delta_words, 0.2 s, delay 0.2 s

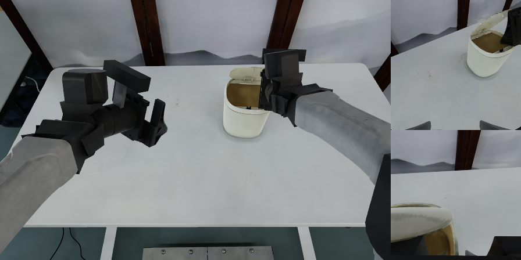R 201 521 477, 18 58 79, 98 -6 -17, 26. L -115 462 361, 50 52 70, 82 0 -58, 73. Camera 644, -2 80 59, 100 2 0

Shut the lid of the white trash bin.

R left 4 up 95 near 25 tipaway 4 ccw 8 tipleft 1 close 13 L right 0 tipaway 0 open 1
